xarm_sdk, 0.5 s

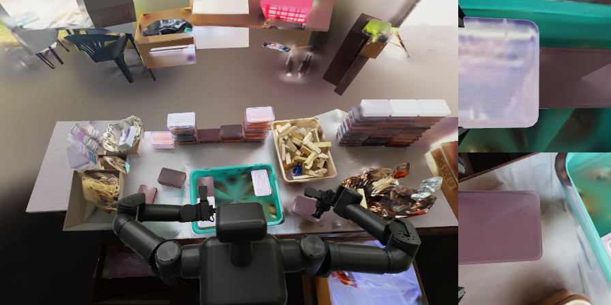R 263 -438 159, 9 18 -98, 92 -39 1, 107. L 271 153 106, 20 2 -98, 7 -100 0, 90. Camera -41 34 1436, 46 -2 -89, -5 -100 -1
right.set_servo_cartesian([262.8, -437.8, 159.1, 179.5, -11.4, 66.9])
right.set_gripper_position(850)
left.set_servo_cartesian([271.3, 152.5, 106.2, -179.7, -11.4, 3.8])
left.set_gripper_position(718)

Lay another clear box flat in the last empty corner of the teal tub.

right.set_servo_cartesian([263.6, -427.1, 129.8, 180.0, -11.3, 68.3])
left.set_servo_cartesian([270.3, 152.8, 72.7, -179.7, -11.2, 3.8])
left.set_gripper_position(592)
